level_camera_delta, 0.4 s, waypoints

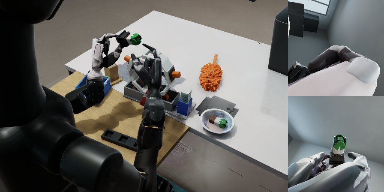R -24 499 798, -59 -76 27, 66 -26 70, 47, tips -13 82 169, -12 140 177, -20 99 121, -39 101 117, -57 106 111. L -88 488 854, 89 -41 21, -44 -89 9, 19, tips 8 103 163, 7 144 175, 24 114 117, 31 107 108, 55 106 110. Camera 834, -1 65 76, 100 2 0

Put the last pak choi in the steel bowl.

R473468514504501500505t500500500i500500500 L500500500500500500481t500500500i500500500l500500500
